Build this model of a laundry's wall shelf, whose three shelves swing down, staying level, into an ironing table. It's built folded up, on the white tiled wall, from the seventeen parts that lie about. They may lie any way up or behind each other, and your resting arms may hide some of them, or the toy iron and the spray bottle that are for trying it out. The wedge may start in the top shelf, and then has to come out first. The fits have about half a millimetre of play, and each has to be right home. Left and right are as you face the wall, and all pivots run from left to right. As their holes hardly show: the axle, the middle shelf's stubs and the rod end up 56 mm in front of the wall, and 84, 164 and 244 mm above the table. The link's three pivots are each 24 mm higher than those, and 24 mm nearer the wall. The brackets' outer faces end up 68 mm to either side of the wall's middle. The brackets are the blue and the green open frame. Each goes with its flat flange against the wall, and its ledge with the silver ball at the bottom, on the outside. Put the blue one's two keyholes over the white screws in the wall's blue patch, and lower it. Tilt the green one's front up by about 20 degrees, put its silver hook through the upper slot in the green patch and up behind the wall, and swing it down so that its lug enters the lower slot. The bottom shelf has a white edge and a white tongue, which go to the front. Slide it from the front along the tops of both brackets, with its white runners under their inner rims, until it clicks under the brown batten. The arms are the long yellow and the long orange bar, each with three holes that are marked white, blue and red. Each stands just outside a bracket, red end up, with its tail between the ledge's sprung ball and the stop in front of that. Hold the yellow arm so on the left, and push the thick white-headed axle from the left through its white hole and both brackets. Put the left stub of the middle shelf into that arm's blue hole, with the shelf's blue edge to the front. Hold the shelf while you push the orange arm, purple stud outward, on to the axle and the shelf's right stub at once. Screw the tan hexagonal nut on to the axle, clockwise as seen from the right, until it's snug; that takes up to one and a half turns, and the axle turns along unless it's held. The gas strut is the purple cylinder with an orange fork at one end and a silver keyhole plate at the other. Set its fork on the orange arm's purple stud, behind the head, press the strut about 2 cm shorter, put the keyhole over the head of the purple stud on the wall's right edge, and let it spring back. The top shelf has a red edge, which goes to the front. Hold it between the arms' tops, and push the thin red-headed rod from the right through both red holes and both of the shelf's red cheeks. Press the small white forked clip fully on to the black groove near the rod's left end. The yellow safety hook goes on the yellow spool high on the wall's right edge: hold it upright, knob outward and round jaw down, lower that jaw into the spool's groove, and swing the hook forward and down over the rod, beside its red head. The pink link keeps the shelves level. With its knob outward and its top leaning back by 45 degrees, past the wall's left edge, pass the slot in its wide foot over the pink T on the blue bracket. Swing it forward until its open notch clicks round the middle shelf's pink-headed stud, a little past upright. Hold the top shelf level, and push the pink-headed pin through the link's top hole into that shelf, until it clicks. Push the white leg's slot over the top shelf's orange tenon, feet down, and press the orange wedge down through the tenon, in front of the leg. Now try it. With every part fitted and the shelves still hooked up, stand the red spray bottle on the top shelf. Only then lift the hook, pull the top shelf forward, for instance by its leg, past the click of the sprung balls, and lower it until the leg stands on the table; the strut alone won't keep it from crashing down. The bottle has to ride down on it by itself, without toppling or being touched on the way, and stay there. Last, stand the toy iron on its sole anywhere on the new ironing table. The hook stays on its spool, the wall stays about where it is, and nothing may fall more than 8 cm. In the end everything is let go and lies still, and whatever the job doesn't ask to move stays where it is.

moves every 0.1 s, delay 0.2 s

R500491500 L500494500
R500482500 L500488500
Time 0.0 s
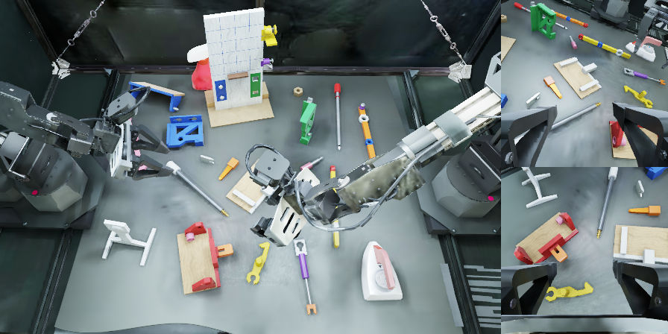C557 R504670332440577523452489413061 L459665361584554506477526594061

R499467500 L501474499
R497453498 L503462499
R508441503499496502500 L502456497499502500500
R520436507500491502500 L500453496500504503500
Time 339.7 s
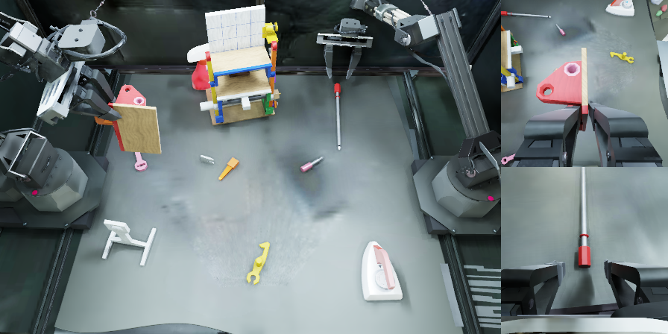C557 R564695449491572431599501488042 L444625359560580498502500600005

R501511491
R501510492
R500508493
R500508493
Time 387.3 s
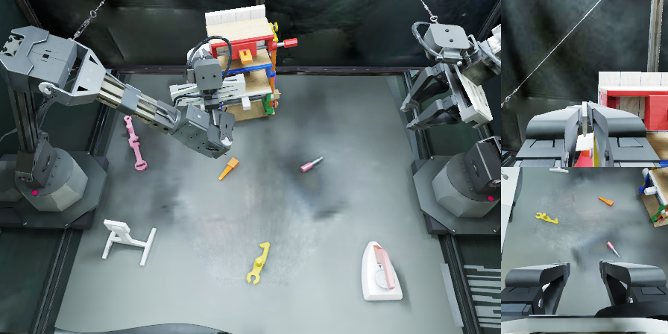C557 R566625355440580501497499400031 L474637414480480596402502480003

L499503501
L499503501
L499503501
L499502501
L499502501
L499502501
L500502501500500500514
L499502501500500500513
L499501501500500500509
hold
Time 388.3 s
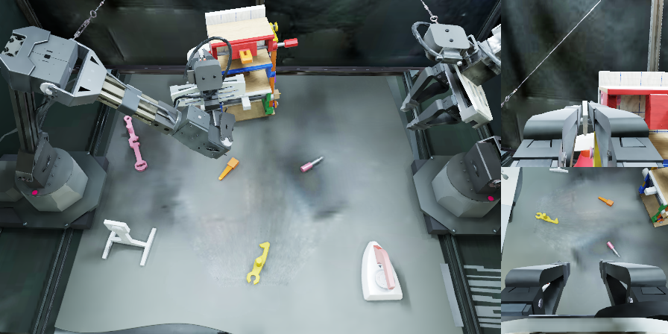C557 R566625355440580501497499400031 L474637414480480596402502480010

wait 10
R494506495502495499507 L502495495
R488511490505490498507 L502490488
R480520483508484495500 L505491474
R474525477511479493500 L509492461499500498500
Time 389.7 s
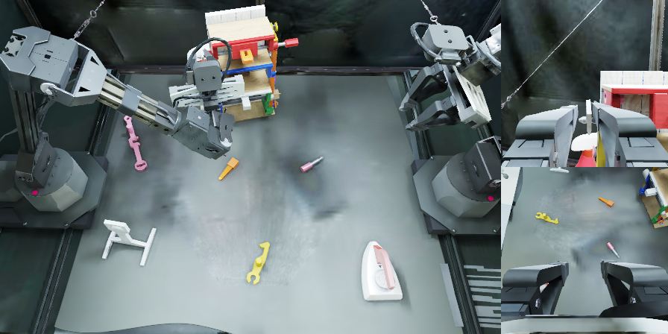C557 R565626355440580501500500400036 L473637414480480596402501480014

R468529472513474492500 L505495459495497488500
R464531469514470492500 L499500464491494479500
R462531467515469492500 L487505474487491472500
R461528467515469492500 L479508480485489469500
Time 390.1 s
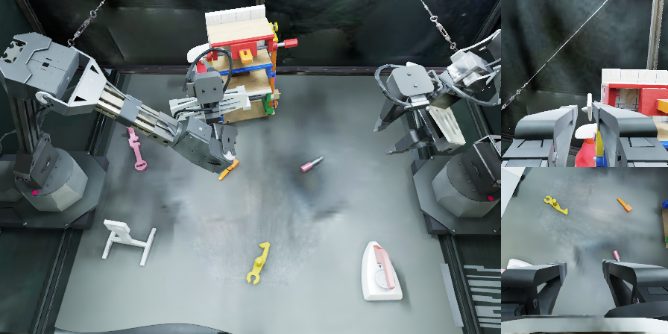C557 R555635348449586497527513405038 L474638403476486596403506477015

R461527466514469492500 L471508486483488467500
R461527467514469492500 L468509489483489467500
R461527468514469493500 L464512492483489468500
R462526467514469493500 L462514495483489469500
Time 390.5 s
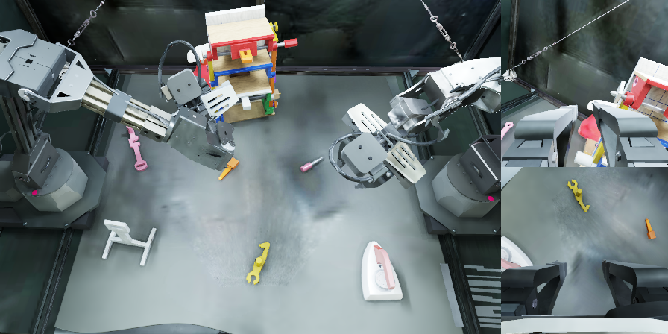C557 R542648337462592496563522426038 L465643398462515592415534460015

R463526468514469493500 L461516498483489469500
R464526469514469493500 L460517500483489469500
R465526470514469493500 L460519501483489469500
R466526470515469493500 L460520502483489469500
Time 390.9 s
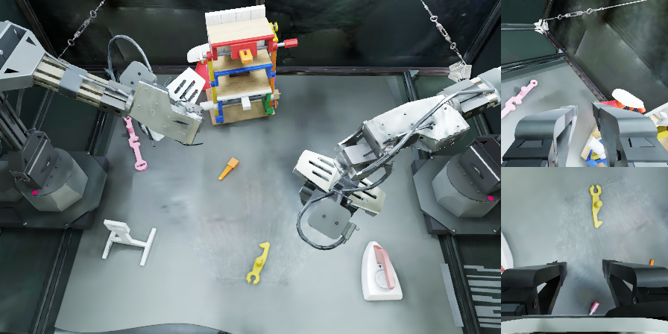C557 R528660327474597500589524461038 L452650396462548579439552440015

R467527473515469493500 L461521503483489469500
R468526474514469493500 L462522504484489469500
R471526478514470493500 L464523504484489470500
R474526481513471494500 L465525505484489470500
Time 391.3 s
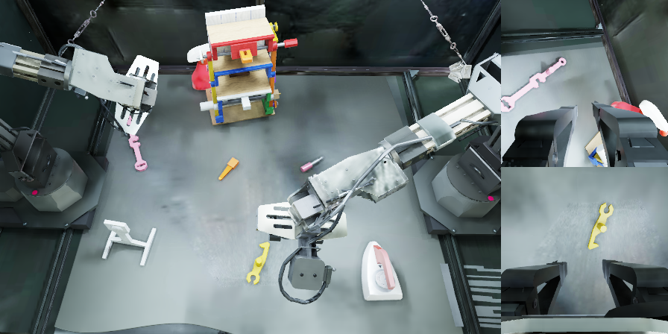C557 R516673319484598510599515502038 L438658398476576561471554421015

R481523488511476495500 L467525506485489471500
R486519492509480496500 L470525506485490471500
R491513496505487499500 L475523506487491474500
R494508498502494501500 L480520506488490477500
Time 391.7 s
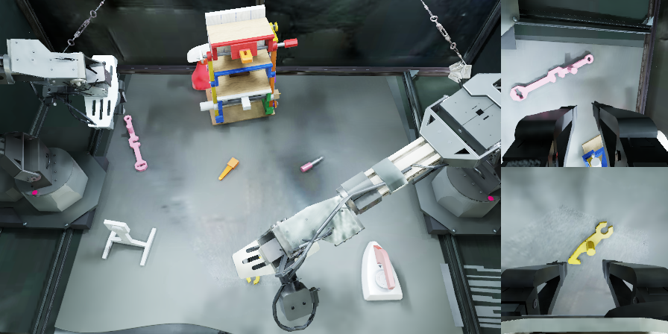C557 R508686315490597521593502536038 L425666400500591541502541409015

R497500498500497502500 L486518505490492480500
R499494498 L489517505490492481500
R501491498 L491516506490492482500
R501491498 L493517506490492481500
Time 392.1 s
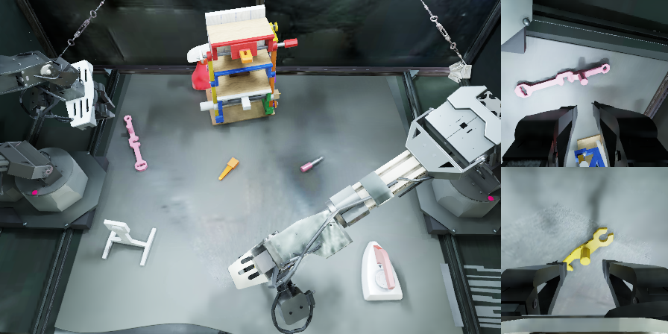C557 R506692315490597523590499543038 L417674402522593528520524405015

R501491499 L498520506489491481500
R501492498 L502522506488491480500
R501491498 L507521505492494486500
R500491498 L509519504495496493500
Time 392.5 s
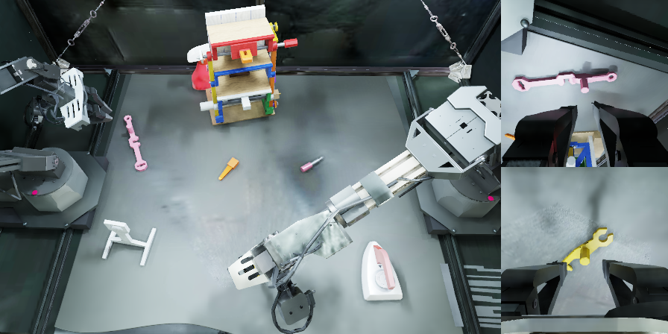C557 R506692315490597523590499543038 L415680404541589520531507405015

R500493498 L508512502498500498500
R500497499 L506506500
R500498499 L504502499
L503501499
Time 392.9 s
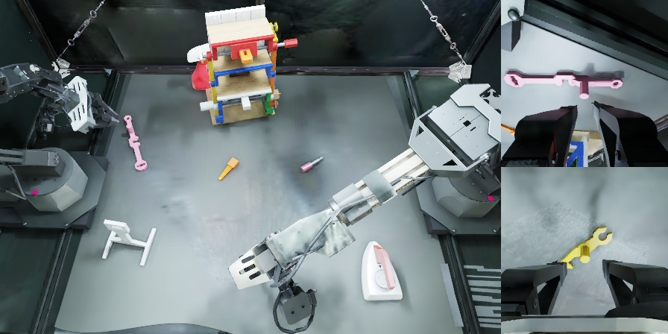C557 R506690315489597523590500544038 L416685406547586519537500407015

L503501499
L502501499
L502501499
hold
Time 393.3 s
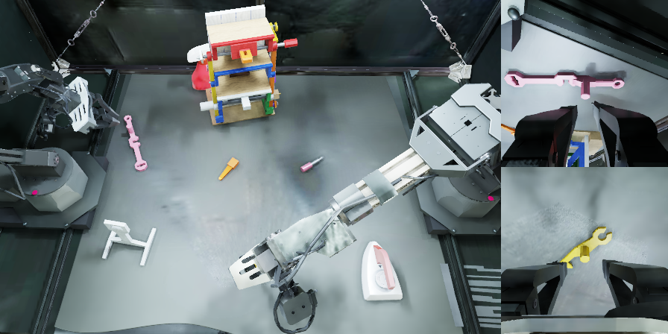C557 R506690315489597523590500544038 L417686405547586518537500407015

hold
hold
hold
hold
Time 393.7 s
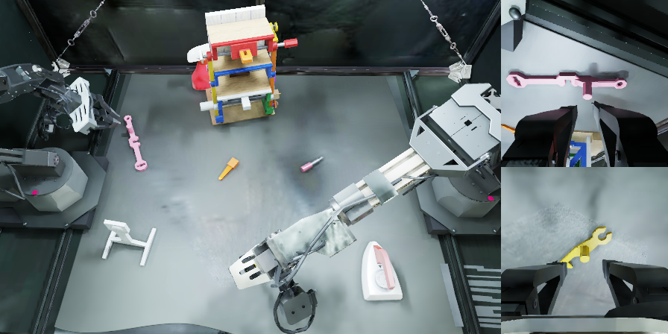C557 R506690315489597523590500544038 L417686405548586517535499406015

R499509502
R498515504
R498517505
R498520507
R499521508
R499521509
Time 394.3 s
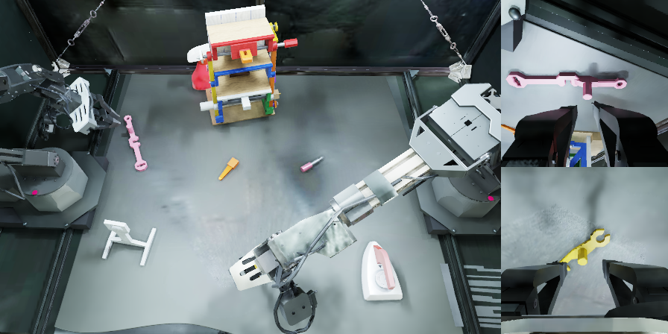C557 R505691314487597522589502545038 L417686405548586517535499406015

R499520509502502498500
R499520509502502498500
R500519509501502498500
R500519508
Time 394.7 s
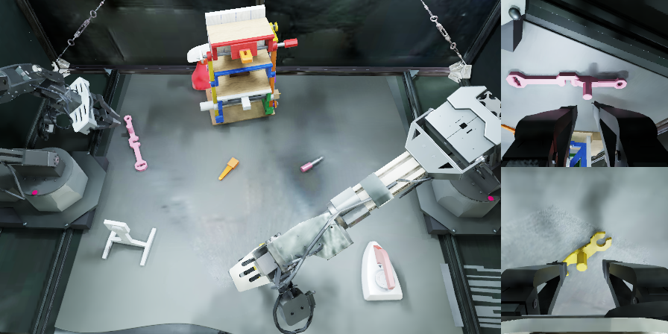C557 R505695315487597522589502545038 L417686405548586517535499406015

R500517508
R500514508501502498500
R501512507
R501511507502502498500
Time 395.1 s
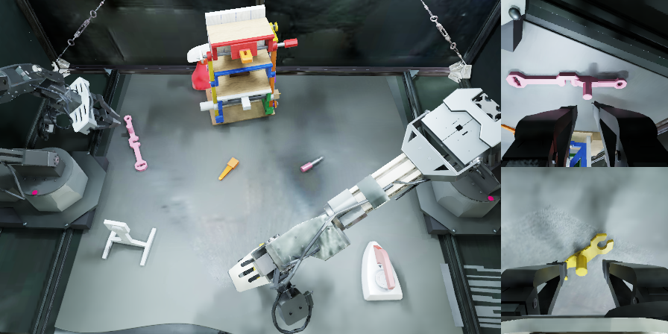C557 R505697315486597522589502545038 L417686405548586517535499406015

R501511507
R500510506
R500507504
R500504503
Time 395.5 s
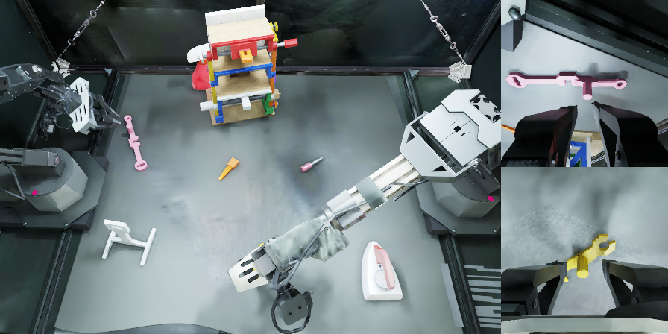C557 R505699316487597522589502545038 L417686405548586517535499406015

R499502501
hold
R499500500500500500462
R499499500499500501462
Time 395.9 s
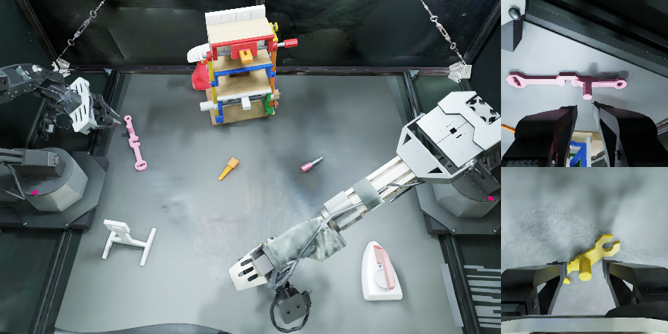C557 R505700317489597523590500544038 L417686405548586517535499406015

R499499500499500501477
R501500500500500500489
R501500500500500500489
R501499500500500500489
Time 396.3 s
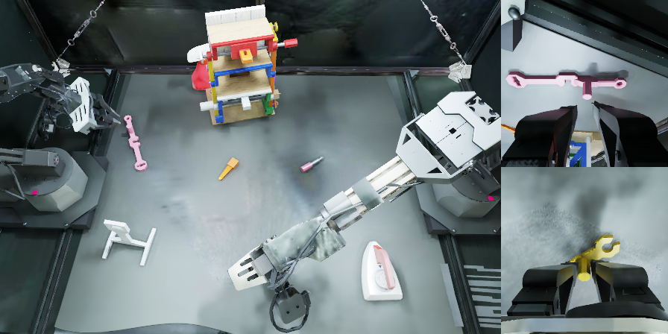C557 R505701317488597523590500544012 L417686405548586517535499406015

hold
R501490500
R501480500
R501471500498504499490
R498462499495509500490
R497457505491518499490
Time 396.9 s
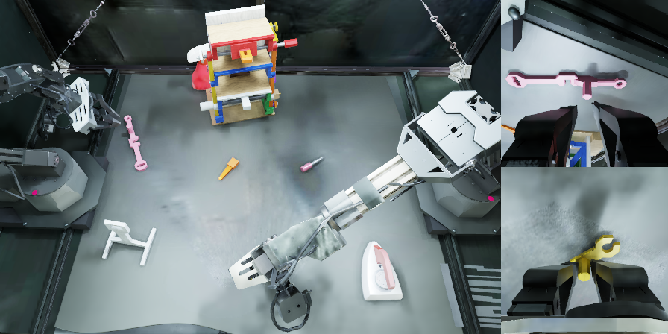C557 R506699318490597524590498543012 L417686405548586517535499406015

R498456511489525498490
R500455519487531497490
R501454523486533496490
R503453526486533496490
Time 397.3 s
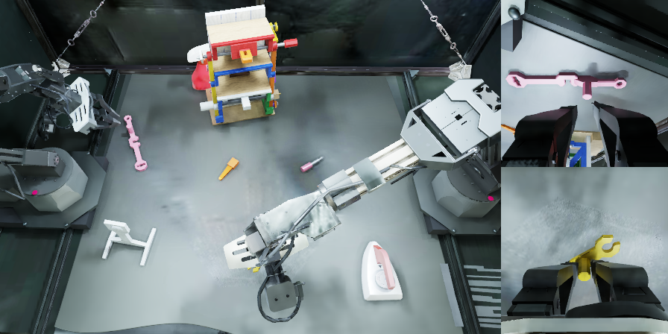C557 R507690319498598518597498525012 L417686405548586517535499406015

R503453528486532496490
R504454530486532496490
R504454532485533496490
R504455534485533496490
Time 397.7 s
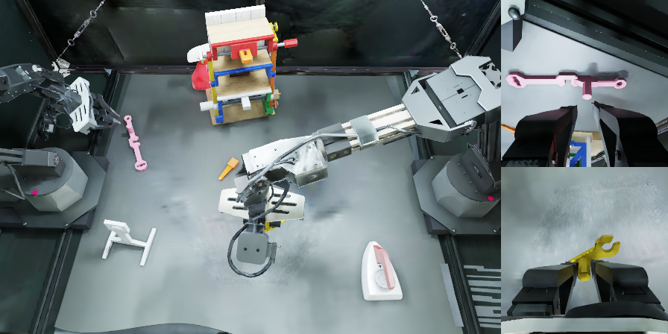C557 R509675330510600499597490479012 L417686405548586517535499406015

R504455534485532496490
R505456535485532496490
R505457536485532495490
R505458537484531495490
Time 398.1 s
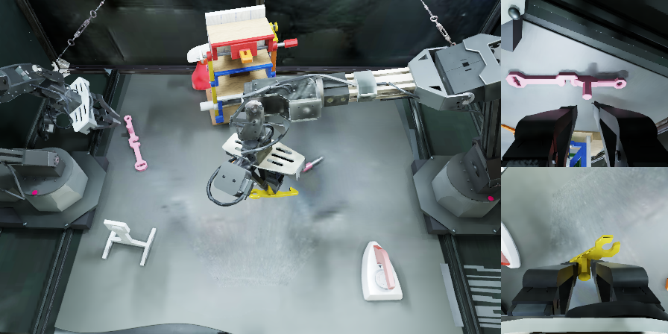C557 R511663343513597478579477443012 L417686405548586517535499406015

R505459538484531496490
R505459539483530496490
R504459540483530496490
R505461541482530496490
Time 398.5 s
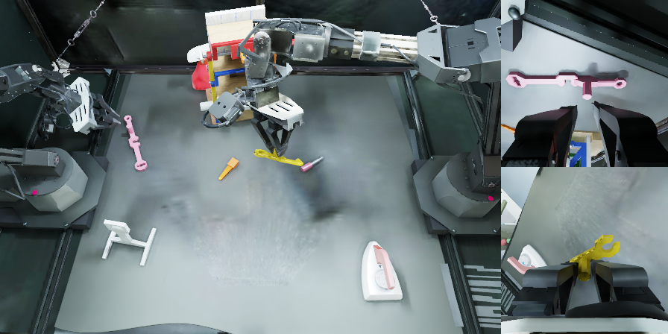C557 R513652358508590457547458422012 L417686405548586517535499406015

R505461541482530496490
R505462542482529496490
R504463542481528496490
R504466543480528497490
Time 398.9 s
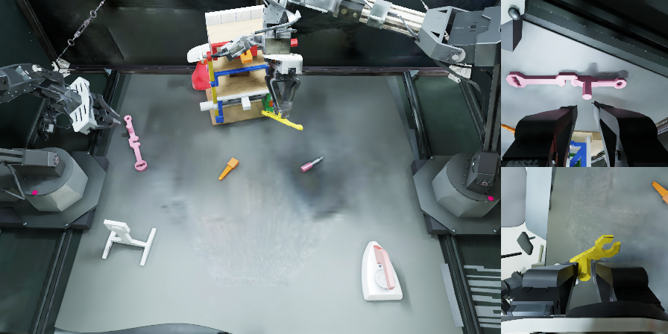C557 R516641373494578438509439421012 L417686405548586517535499406015

R503470544479528496490
R503473546478527496490
R503474547477526497490
R503476547476526499490
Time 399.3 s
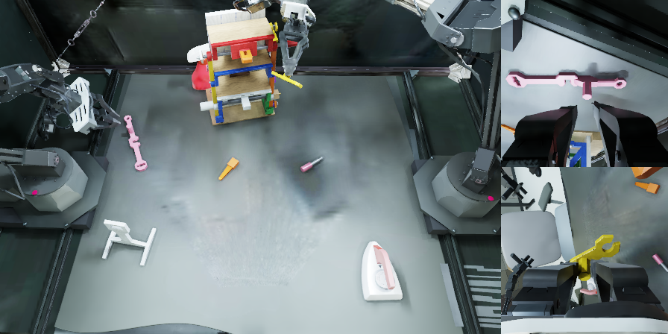C557 R518630389474563427477423441012 L417686405548586517535499406015

R502476548476526499490
R502479548475525500490
R501481548474524501490
R501483547473524502490
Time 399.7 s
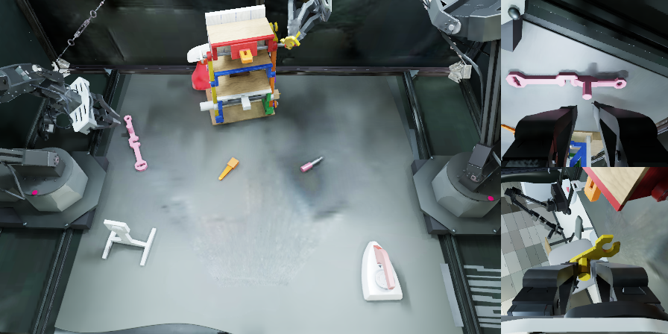C557 R521622407451544425457412477012 L417686405548586517535499406015

R500486547472524503490
R499489546472523505490
R499492546471522506490
R497497541472521508490
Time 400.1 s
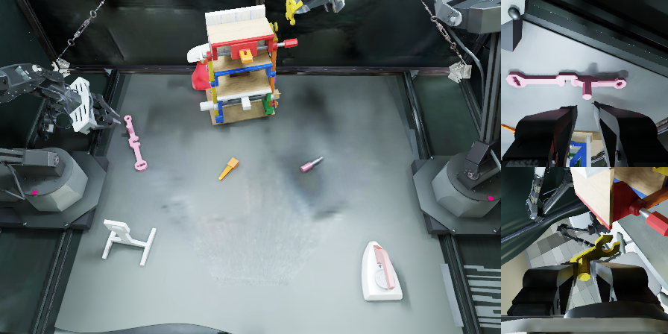C557 R522617423428520433457412520012 L417686405548586517535499406015

R495501537472520509490
R491507526476517510490
R489512517479514509490
R487515508487508507490
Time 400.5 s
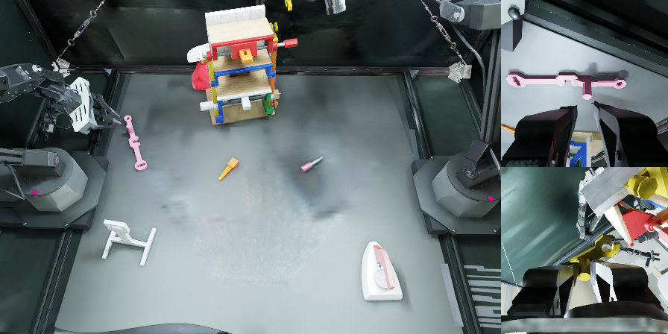C557 R521617437412494452474423558012 L417686405548586517535499406015

R486515501495503504490
R488509496
R492503495
R496500497
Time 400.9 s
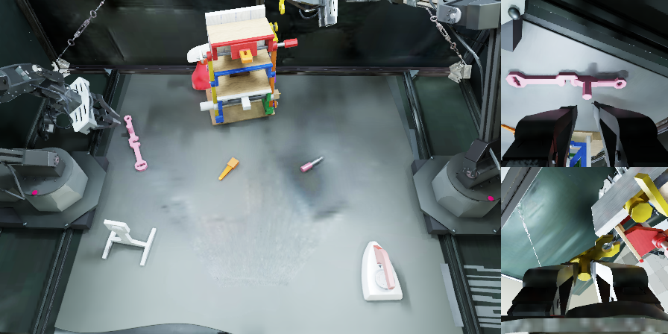C557 R519622441408483464485431571012 L417686405548586517535499406015

R497500498
R497500498
R497500497
R498499497
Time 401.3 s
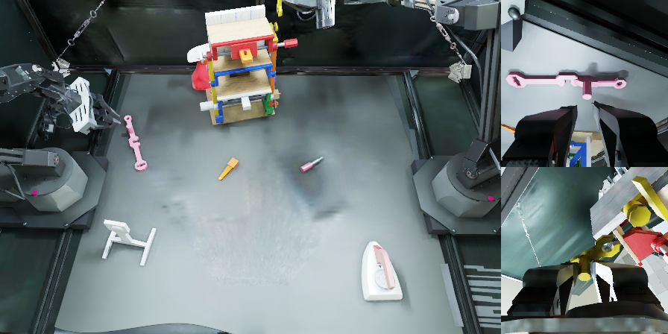C557 R518623441409482464485431570012 L417686405548586517535499406015

hold
hold
hold
hold
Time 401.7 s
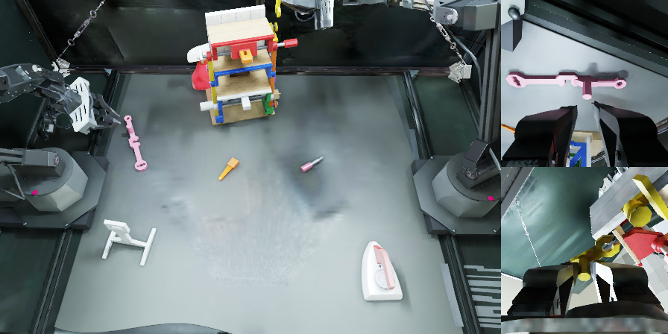C557 R517623440409481463486430570012 L417686405548586517535499406015

R498502500
R497505499
R496507499501501501490
R497505500
R497506500
R497508500
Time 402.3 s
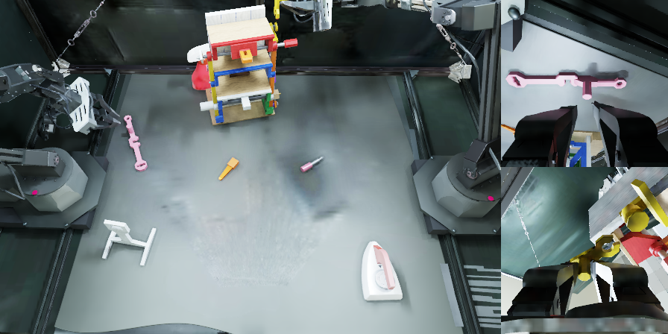C557 R516624440409481463487429569012 L417686405548586517535499406015

R497508499
R497505499
R498503499
hold
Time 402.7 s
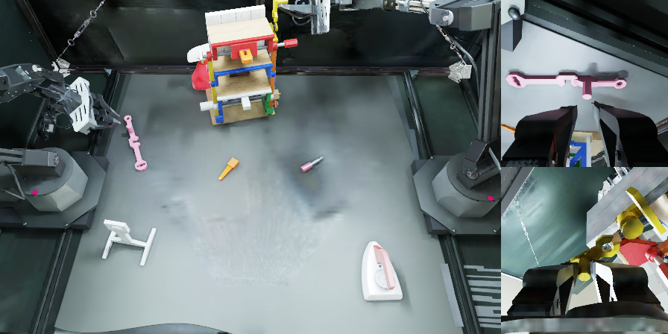C557 R516626440409481463487429569012 L417686405548586517535499406015

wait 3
R500503500500501499490
R500505500
R501505500501501500490
R501506500
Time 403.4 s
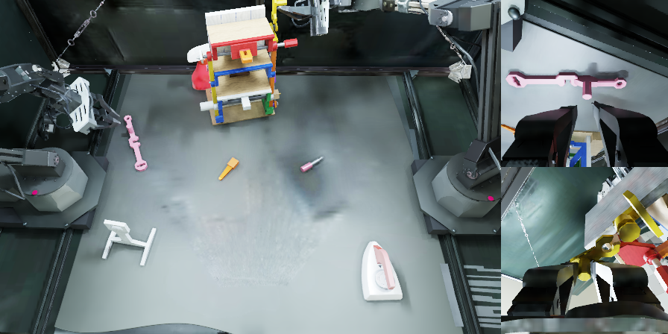C557 R515627440409481464487429570012 L417686405548586517535499406015

R501507500
R500507500
R500507500
R500508500
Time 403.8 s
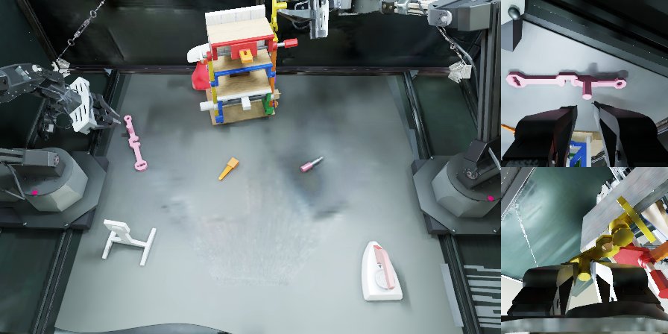C557 R515629440408481464488429569012 L417686405548586517535499406015

R501509500
R500500500500500500490
R500500500
hold
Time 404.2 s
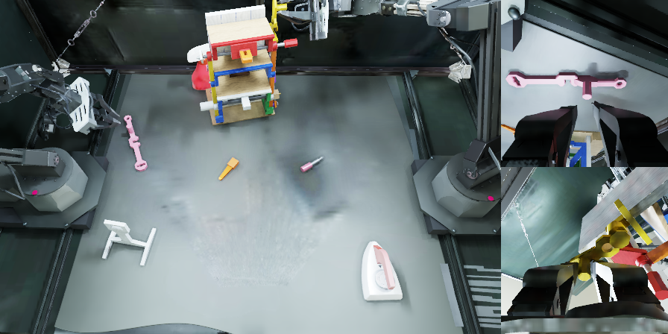C557 R516630440409481464488429569012 L417686405548586517535499406015

hold
R500494500
R500490500500500499490
R500486499
R500482498502499499490
R501478498503499500490
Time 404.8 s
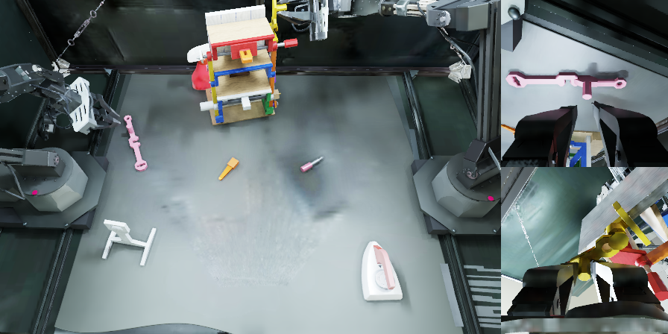C557 R515630440408481465488430570012 L417686405548586517535499406015

R501474498503499501490
R501478498503500502490
R501483498503500501490
R502485498503500501490
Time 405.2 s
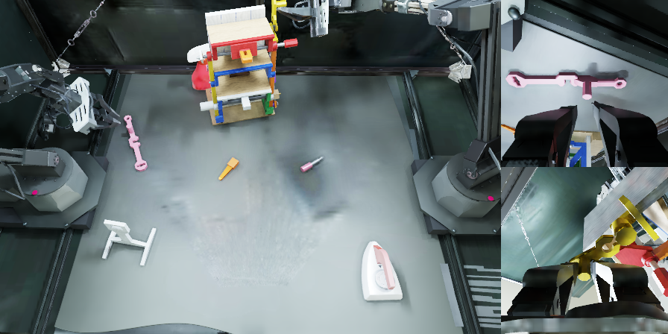C557 R515628440408482465486431571012 L417686405548586517535499406015

R502486497503500501490
R502487497
R502487498
R501491498
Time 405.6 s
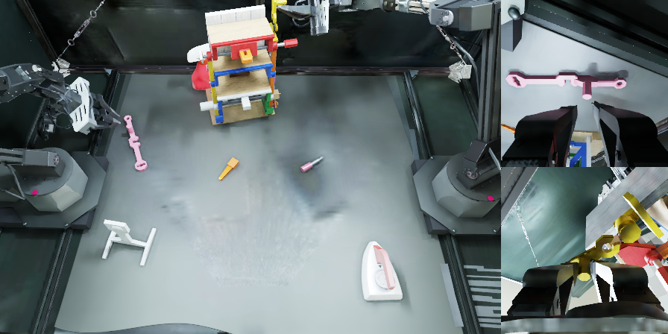C557 R515626440408482465487430570012 L417686405548586517535499406015

R501494500
R501497500
hold
hold
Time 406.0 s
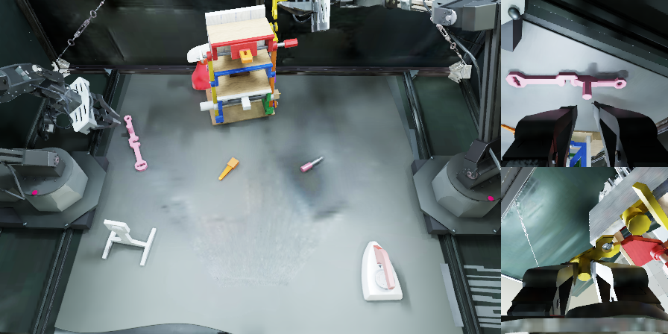C557 R515624440408482464487429569012 L417686405548586517535499406015

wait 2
R500503500
R500506500501499501490
R500508501
R500511502
R499512502
R499512502
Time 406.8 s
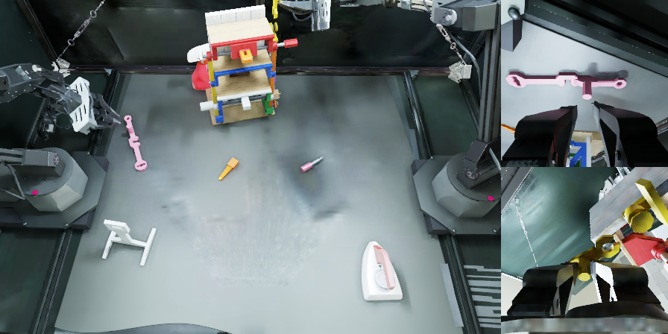C557 R516623439409482463487427567012 L417686405548586517535499406015

R499512502
R499512502
R499512502
R499512502
R499510502
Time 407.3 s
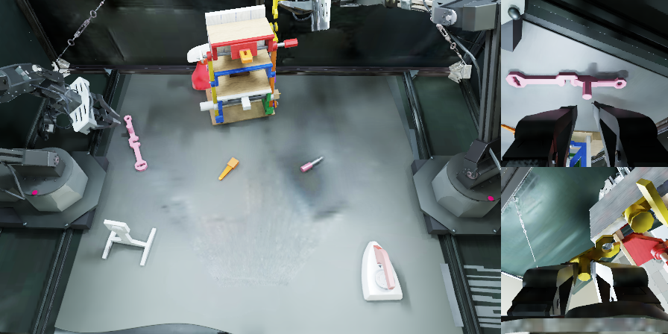C557 R516623439409482463487427567012 L417686405548586517535499406015

R500506501
R500504501
R500502500
hold
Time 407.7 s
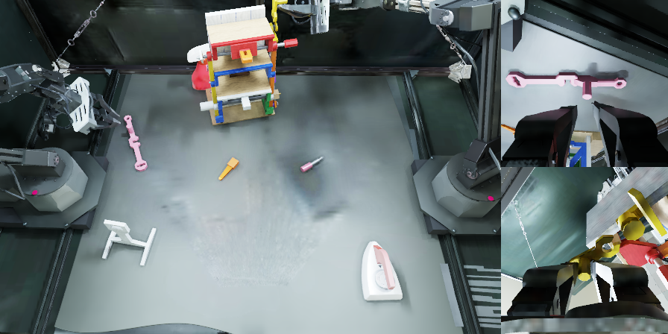C557 R515626440409482463487427568012 L417686405548586517535499406015

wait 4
R500502499501500500490
R500504499502500500490
R500505499
R500506499
